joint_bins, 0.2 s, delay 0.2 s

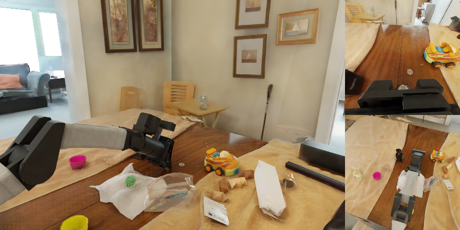R joints 11 158 137 -12 -1 0, 684 133 12, 82 17 -54, 20 -98 0, 16. Camera 202 -449 424, 63 72 -28, 75 -66 0

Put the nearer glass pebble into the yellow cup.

128 127 127 128 128 128 38
